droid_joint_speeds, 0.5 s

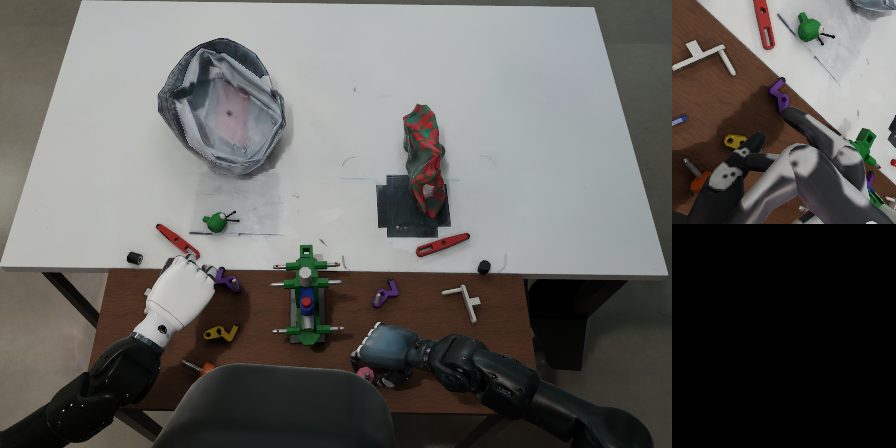R joints -41 -46 62 -14 -22 0 25, 327 -86 11, -56 45 -70, 52 85 13, 31, tips -75 87 152, -81 138 161, -83 101 130, -110 121 131, -96 103 84. L joints -25 47 -30 -38 82 6 -40, 437 212 160, 44 -14 -89, 60 -69 40, 34, tips 65 95 155, 70 150 160, 74 111 130, 101 133 132, 88 112 84. Camera 28 -40 1102, 49 2 -87, 5 -100 1

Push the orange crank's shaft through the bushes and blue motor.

[-0.04, -0.02, -0.03, -0.10, 0.05, 0.08, 0.07, 1.00, 0.000, 0.000, 0.000, 0.000, 0.000, 0.000, 0.000, 0.000, 0.000, 0.000, 0.000, 0.000, 0.000, 0.000, 0.000, 0.05, 0.04, 0.08, 0.00, -0.32, 0.05, -0.01, 0.54, 0.000, 0.000, 0.000, 0.000, 0.000, 0.000, 0.000, 0.000, 0.000, 0.000, 0.000, 0.000, 0.000, 0.000, 0.000]
